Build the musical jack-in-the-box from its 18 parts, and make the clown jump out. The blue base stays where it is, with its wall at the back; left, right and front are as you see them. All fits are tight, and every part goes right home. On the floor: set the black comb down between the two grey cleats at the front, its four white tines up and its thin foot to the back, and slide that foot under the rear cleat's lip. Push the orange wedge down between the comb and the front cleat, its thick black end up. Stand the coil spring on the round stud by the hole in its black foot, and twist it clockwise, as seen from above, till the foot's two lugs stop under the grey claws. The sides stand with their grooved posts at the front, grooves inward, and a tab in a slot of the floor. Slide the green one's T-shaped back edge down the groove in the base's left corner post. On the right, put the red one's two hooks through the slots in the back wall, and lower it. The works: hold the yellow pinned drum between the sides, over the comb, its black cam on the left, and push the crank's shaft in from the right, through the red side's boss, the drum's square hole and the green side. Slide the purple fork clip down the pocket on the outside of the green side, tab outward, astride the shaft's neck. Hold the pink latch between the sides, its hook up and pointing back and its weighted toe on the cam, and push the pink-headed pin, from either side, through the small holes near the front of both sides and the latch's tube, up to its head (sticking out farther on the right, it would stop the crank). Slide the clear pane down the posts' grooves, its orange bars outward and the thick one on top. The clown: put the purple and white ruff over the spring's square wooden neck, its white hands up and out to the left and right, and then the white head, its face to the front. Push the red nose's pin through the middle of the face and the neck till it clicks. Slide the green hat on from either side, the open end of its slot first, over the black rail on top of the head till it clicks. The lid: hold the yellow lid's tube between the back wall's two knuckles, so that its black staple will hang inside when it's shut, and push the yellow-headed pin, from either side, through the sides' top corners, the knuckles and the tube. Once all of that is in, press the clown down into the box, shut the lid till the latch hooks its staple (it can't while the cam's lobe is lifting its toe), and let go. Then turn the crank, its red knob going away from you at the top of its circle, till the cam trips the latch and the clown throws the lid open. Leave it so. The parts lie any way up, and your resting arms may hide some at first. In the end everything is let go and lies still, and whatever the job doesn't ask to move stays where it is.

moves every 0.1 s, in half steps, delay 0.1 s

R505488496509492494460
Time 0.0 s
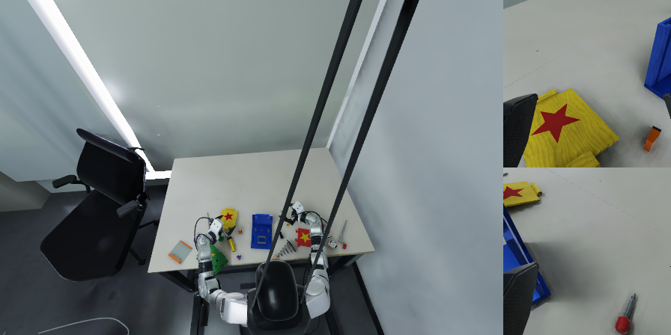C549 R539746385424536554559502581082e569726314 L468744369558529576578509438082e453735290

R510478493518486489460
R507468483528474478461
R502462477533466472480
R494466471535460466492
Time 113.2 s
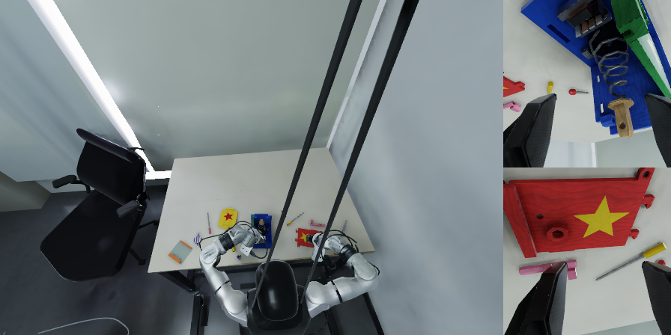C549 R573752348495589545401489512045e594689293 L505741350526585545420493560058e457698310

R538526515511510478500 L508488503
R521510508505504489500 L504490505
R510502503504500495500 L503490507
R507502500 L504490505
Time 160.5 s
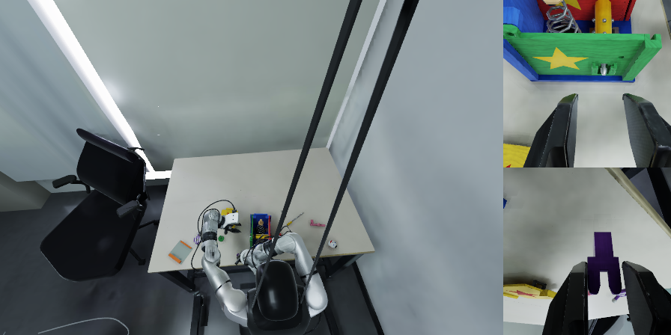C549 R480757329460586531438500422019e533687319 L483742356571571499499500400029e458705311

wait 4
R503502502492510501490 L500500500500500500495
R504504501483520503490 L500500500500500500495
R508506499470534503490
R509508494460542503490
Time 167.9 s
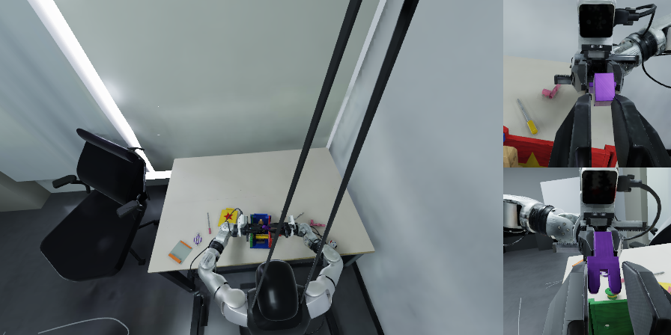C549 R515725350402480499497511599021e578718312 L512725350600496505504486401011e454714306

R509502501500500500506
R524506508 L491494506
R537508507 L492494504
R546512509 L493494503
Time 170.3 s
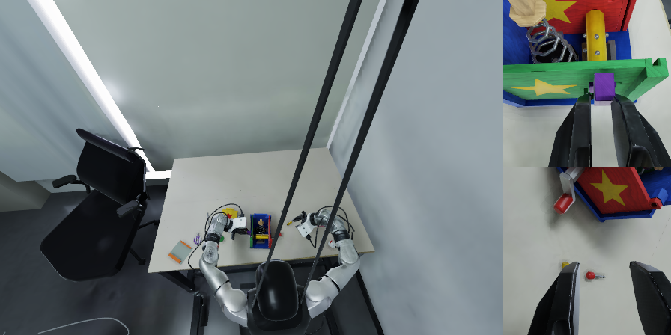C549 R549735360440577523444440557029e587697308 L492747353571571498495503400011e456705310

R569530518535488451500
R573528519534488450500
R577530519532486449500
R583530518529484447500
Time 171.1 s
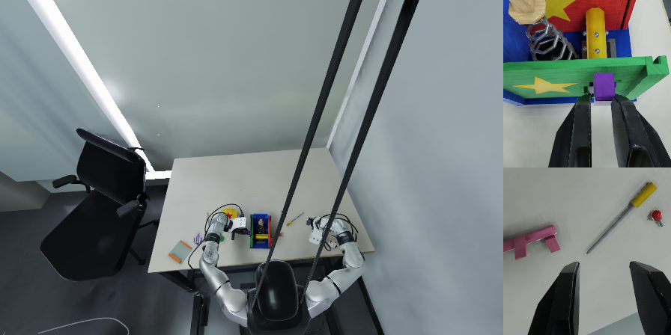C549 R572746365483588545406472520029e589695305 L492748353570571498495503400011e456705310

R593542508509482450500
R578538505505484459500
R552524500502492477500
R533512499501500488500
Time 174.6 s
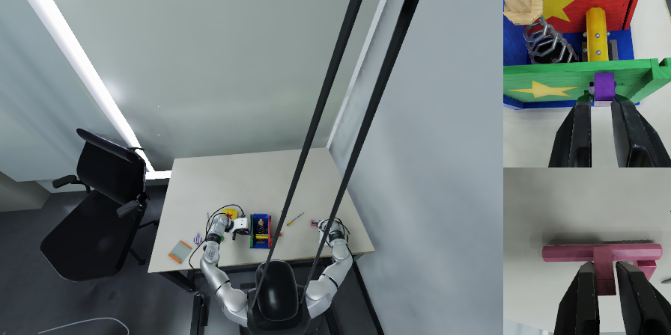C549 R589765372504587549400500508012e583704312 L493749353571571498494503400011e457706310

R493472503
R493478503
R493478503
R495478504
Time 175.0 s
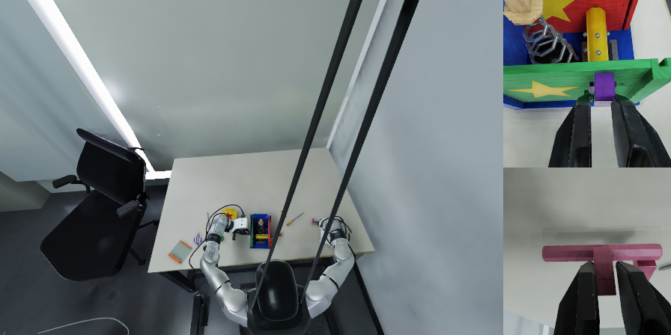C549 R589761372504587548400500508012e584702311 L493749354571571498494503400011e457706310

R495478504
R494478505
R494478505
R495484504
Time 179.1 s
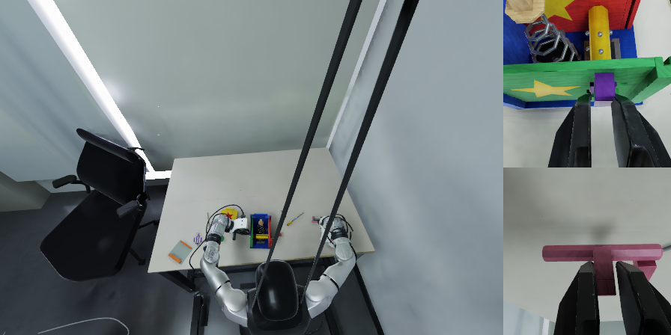C549 R589756373503587549400499508012e584699311 L493750354571571500495504400011e457706310

L501496498
hold
L500496500
hold
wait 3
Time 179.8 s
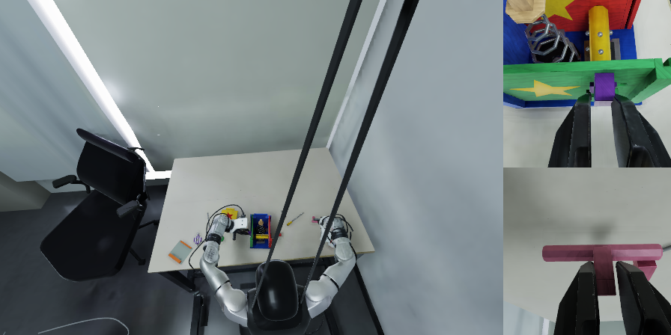C549 R589756373503587549400499508012e584699311 L493750354570571500495504400011e456706310

hold
L501498498
L504498495
L504500495
L502502497
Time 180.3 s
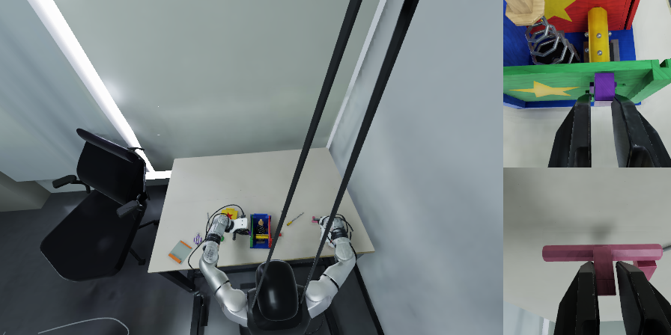C549 R589756373503587549400499508012e584699311 L493749354570571500495505400011e456705310

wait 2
L502504497
L502506497
L504508495
L502510497
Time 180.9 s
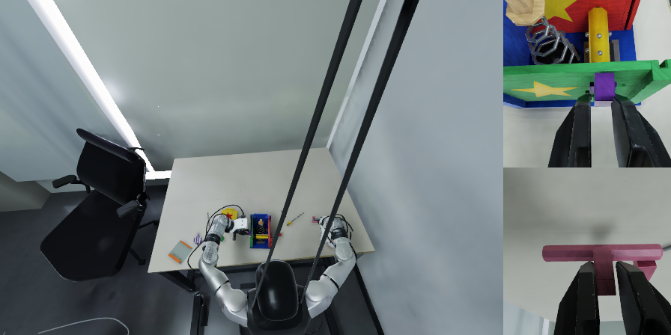C549 R589756373503587549400499508012e584699311 L493749354570571501496505400011e456705309

L504512495
L502516494
L502516494
L504516495
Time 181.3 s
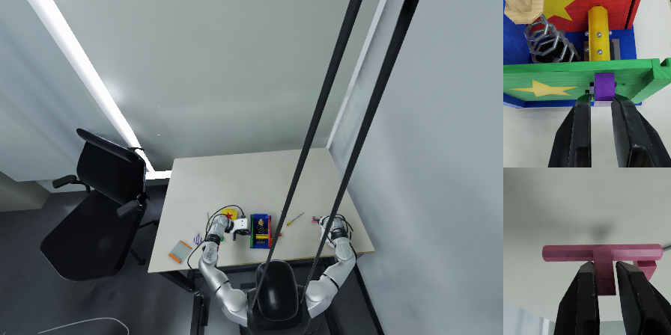C549 R589756373503587549400499508012e584699311 L493750353571571501496505400011e456706309

L502512497
L501510496
L501510496
L504510495
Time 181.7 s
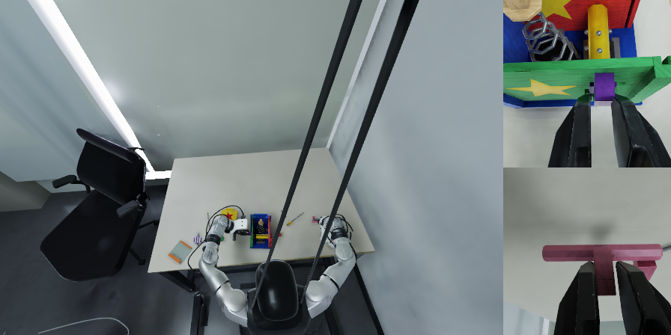C549 R589756373503587549400499508012e584699311 L493750353571571501496505400011e456706309

L504510495
L501508496
L501504496
hold
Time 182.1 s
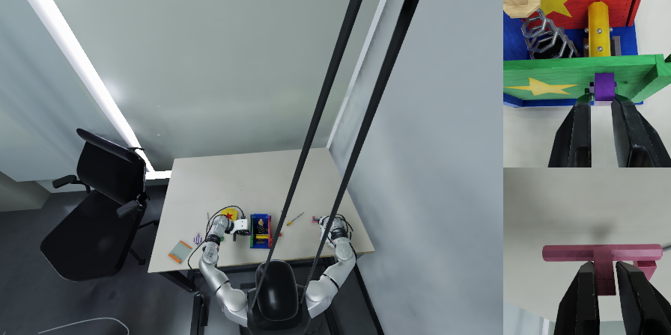C549 R589756373503587549400499508012e584699311 L493751353570571501496505400011e456706309

hold
hold
hold
L500504500497500500508
L500506500
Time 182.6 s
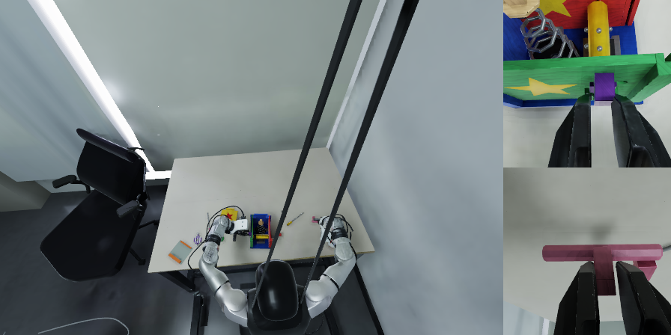C549 R589756373503587549400499508012e584699311 L493751353570571501496505400011e456706309

L499508502496500502500
L500508500
L497510500
L498514499
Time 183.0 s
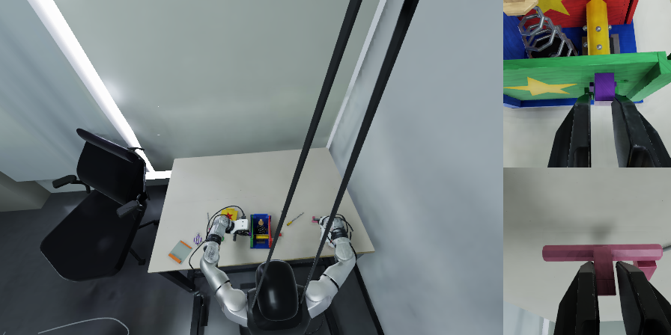C549 R589756373503587549400499508012e584699311 L493752353570572499495504400012e457707310

L498514499
L498512499
L498512499
L498514499
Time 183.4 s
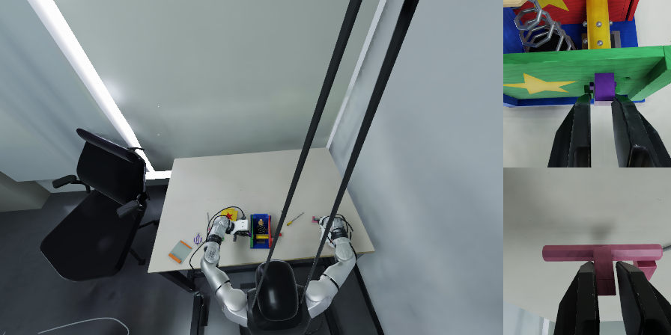C549 R589756373503587549400499508012e584699311 L493753353570571500496504400012e457708310

L498514499496500502500
L497514498
L497512498
L497508498
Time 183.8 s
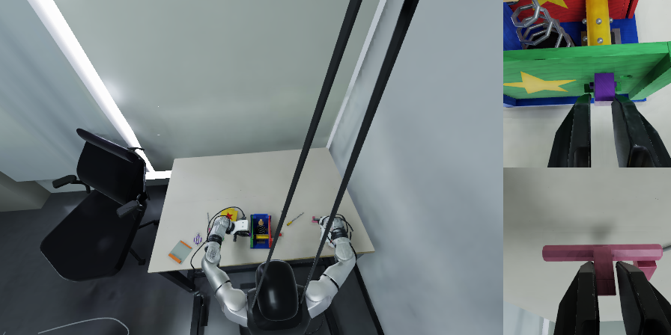C549 R589756373503587549400499508012e584699311 L493754353570572499495503400012e458709310

L497508498
L497508498
L497508498
L497508498
L497508498
L497508498
L497508498
L497508498
L498508496
L497508498
L498508496
R478488506507496500490 L498504499499500502514
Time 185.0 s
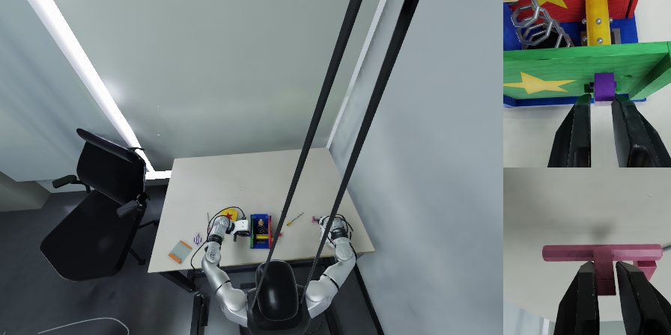C549 R589756373503587549400499508012e584699311 L493754353570572499495504400012e458709311

R455476514512492501490 L500500500500500500509
R414458519519486509490 L490492503
R393448518523486512490 L478484506
R378438515523486516490 L468472506
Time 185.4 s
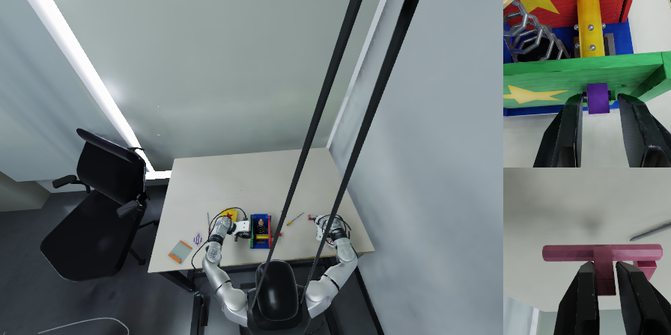C549 R581752375500584555400498503012e585698310 L495755352570571496492502400022e458709311

R370434512521488518490 L461464506
R369436504518490520490 L455476511510498510507
R368436498516492522490 L457492515520502517507
R367438492511492523490 L444510523533506534500
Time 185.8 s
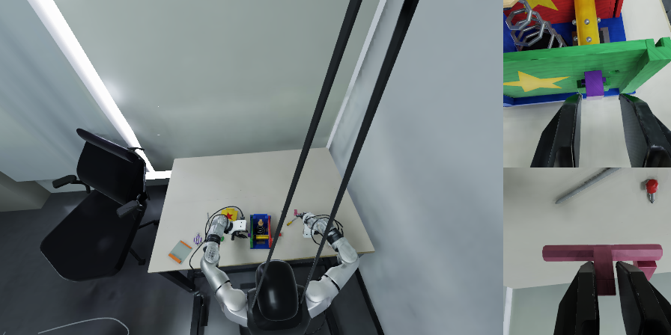C549 R560742376490576564401490496012e585696310 L491752352568573495490503401025e457707310

R371438488508494520490 L435518525541510542500
R370444478503494520490 L427516529546514546500
R375450471500496517490 L428514527547518544500
R377458458495498514490 L429510530547522544500
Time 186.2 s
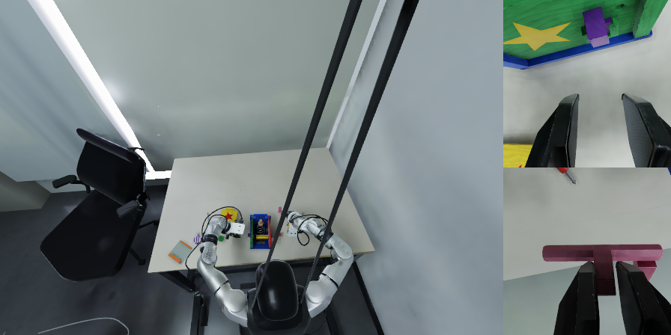C549 R538733374480572566402481492012e580696314 L481755355550586508478521405027e454704308

R382464449493500510490 L427506529547524544500
R392482431486502502490 L427502529544526545500
R401496418481504496490 L427498526543526543500
R427522407473508483490 L428496524540530544500
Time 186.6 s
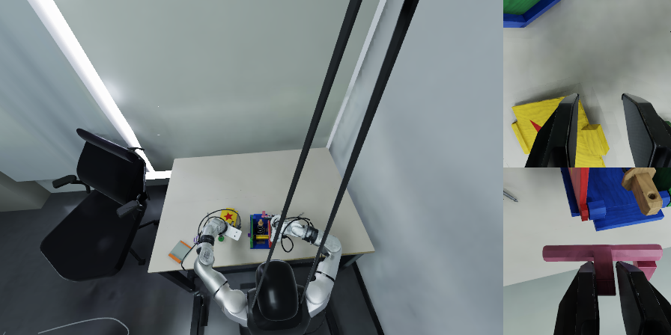C549 R517729364478575562403478492012e571695320 L471757359530592525455536419027e452701307

R448542401468512472490 L429496520539532545500
R477554426470514466490e429480513 L428496517535534547500
R489552450476512468490e438474507 L423496514532534548500
R509536481486512478490 L421498507526536549500
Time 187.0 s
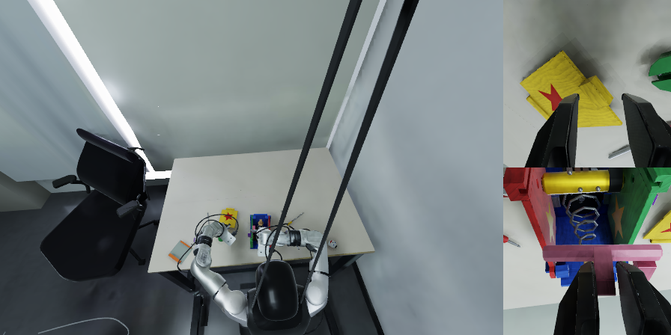C549 R507734349492586550400493497012e558695324 L460758362513591539429536439027e450698304

R509524491490508490490 L418496504524536549500
R504506498 L414498499518538553500
Re494474495 L411498497516538553500
Re495468494 L419496496510532547500
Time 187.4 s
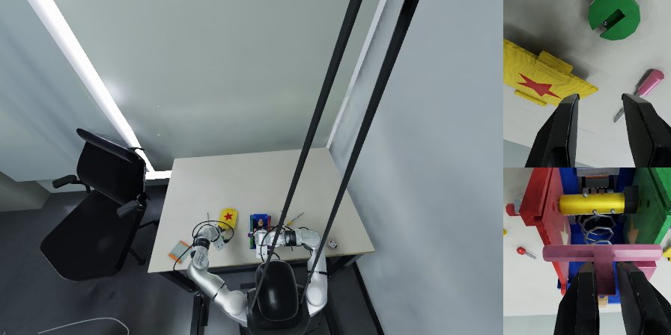C549 R508738348501589546400500502012e554692324 L449759361499588548409519463027e448696302

L429494495506524539500
R502508497 L452492498505512524500
L470492500505502511500
L480490503505498504500
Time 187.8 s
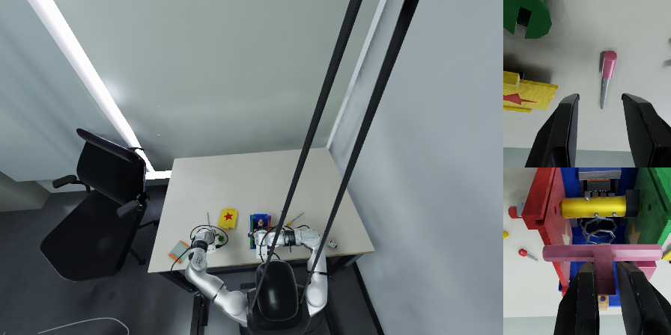C549 R508738347501589545400501502012e553690323 L440759360489586550403501478027e447696300

L484490505506496502500
L484490505506498502500
L484490505506496502500
L486492502
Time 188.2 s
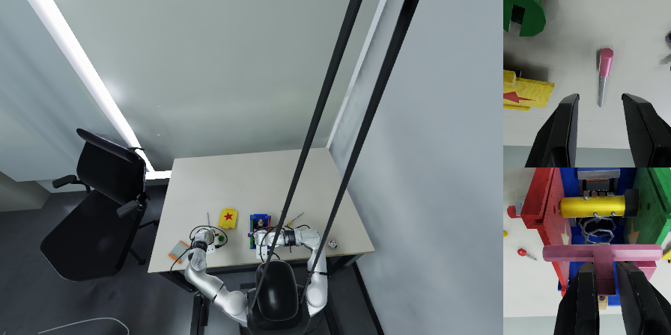C549 R508738347501589545400500502012e553689323 L439759360489585551403501478027e447696300

L490494503
L494496501
hold
hold
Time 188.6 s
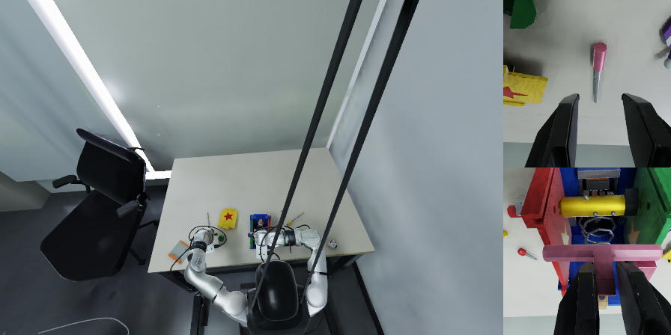C549 R508738347501589545400500502012e553689323 L438758361488584552403500476027e447696300

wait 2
R498502499 L500518507498502499494
R497506500503498500490 L497534515500502500494
R497508500 L490544520
R496510499503496500490e492486497 L488544521
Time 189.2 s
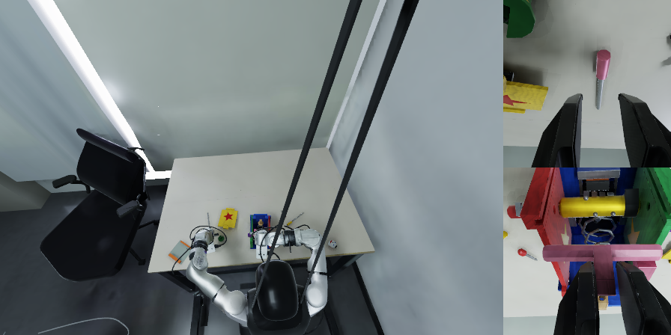C549 R508739347501589545400500502012e553689323 L438762362489585552403501477023e448698302

R497506500e494484495 L488538521
R501506498 L486532519
R501508498 L485522517
L486518512
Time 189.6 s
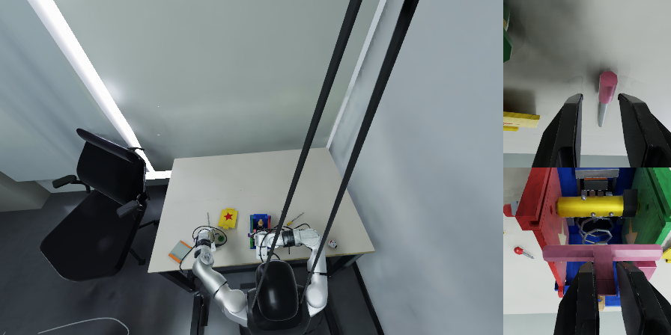C549 R507739347500588547400500500012e552687323 L438769366489584553402501478023e452704306

L488510503
Re497492498 L491506499
Re497492498 L495502496497498500478
L495502496497498500478
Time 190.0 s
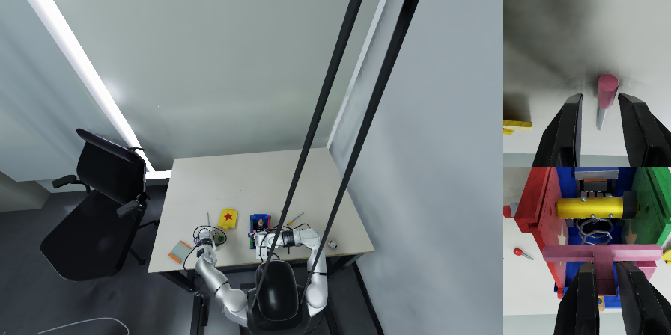C549 R507739347500589546400500500012e552687323 L437770367488584553403501477016e453706308

L497502498497498500491
L498504496497500500491
L500504497497500500491
L501494498
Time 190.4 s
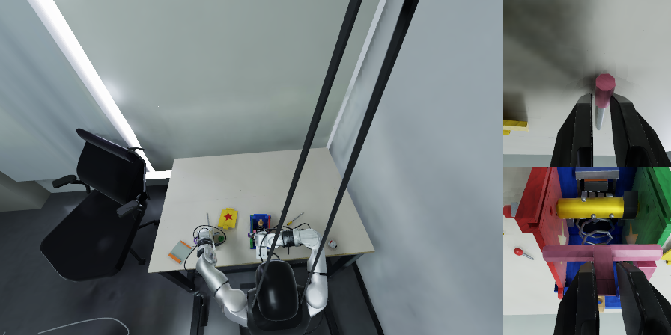C549 R507740347500589546400500500012e552686323 L436770367488584553403500477010e454706308

L500486497
L503476500
L500470503
L500472503
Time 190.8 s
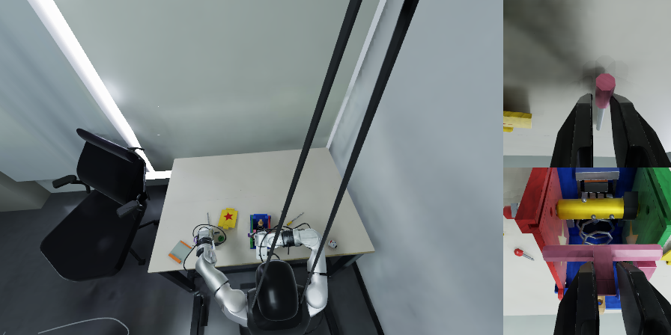C549 R507740347500589546400500500012e552686322 L437768367488585551403500478010e453705308

L500478500
Re495486496 L499480502
Re495486496 L500480503
L500478503
